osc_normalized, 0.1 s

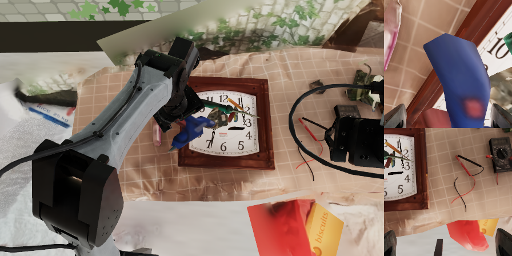R 279 -248 307, 48 -1 -88, 1 -100 1, 85. L 382 74 103, 10 -10 -99, 61 -78 14, 73. Camera 101 16 702, 39 4 -92, 10 -99 0

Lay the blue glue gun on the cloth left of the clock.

[0.000, 0.000, 0.000, 0.000, 0.000, 0.000, -0.72, -0.008, 0.056, -0.003, 0.020, -0.003, -0.107, 0.35]
